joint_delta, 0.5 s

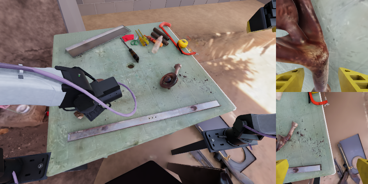R joints -13 76 97 -84 -6 -12, 271 -443 302, 47 0 -88, 1 -100 1, 94. L joints -65 103 63 -51 -27 -15, 193 160 38, 41 21 -89, -67 -59 -45, 47. Camera -35 17 481, 52 -12 -85, -14 -99 6

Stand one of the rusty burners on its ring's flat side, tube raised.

L506498486520500511499
